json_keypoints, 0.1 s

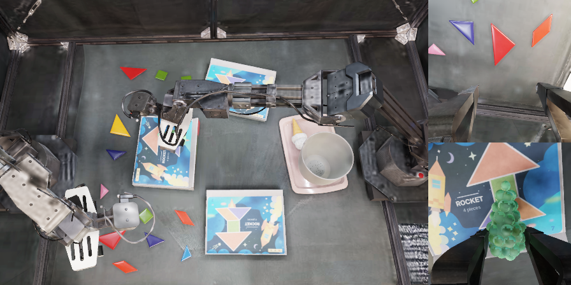R 78 108 65, -1 16 -99, 95 -30 -6, 30. L -171 276 134, 1 2 -100, -98 -21 -1, 62. Camera -279 25 918, 37 -1 -93, -3 -100 0
{"right": {"points": [78.9, 89.6, 183.7, 53.8, 116.0, 66.6, 101.8, 100.8, 63.8]}, "left": {"points": [-171.6, 274.1, 253.9, -211.0, 267.8, 133.6, -131.0, 284.6, 134.3]}}

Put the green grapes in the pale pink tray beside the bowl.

{"right": {"points": [89.0, 46.9, 206.7, 67.4, 74.1, 90.1, 102.9, 57.0, 86.3]}, "left": {"points": [-171.8, 273.9, 254.1, -211.3, 267.5, 133.8, -131.2, 284.3, 134.5]}}
